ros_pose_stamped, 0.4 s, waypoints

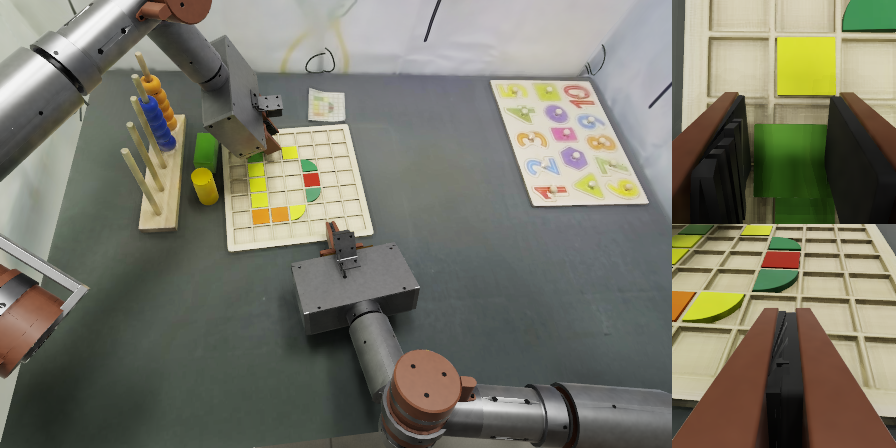R 466 98 28, 92 16 -37, 17 -99 0, 0. L 634 188 39, 5 -43 -90, -99 -10 0, 24. Camera 205 163 564, 46 -12 -88, -8 -99 9
right_pose: {position: {x: 0.4655, y: 0.0982, z: 0.0284}, orientation: {x: -0.824, y: -0.072, z: -0.560, w: 0.047}}
right_gripper: {position: 0.0000}
left_pose: {position: {x: 0.6342, y: 0.1881, z: 0.0387}, orientation: {x: 0.724, y: -0.652, z: 0.167, w: 0.150}}
left_gripper: {position: 0.0244}

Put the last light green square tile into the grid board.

right_pose: {position: {x: 0.4656, y: 0.0982, z: 0.0284}, orientation: {x: -0.828, y: -0.071, z: -0.555, w: 0.045}}
left_pose: {position: {x: 0.6319, y: 0.1865, z: 0.0347}, orientation: {x: 0.722, y: -0.655, z: 0.167, w: 0.148}}
left_gripper: {position: 0.0204}
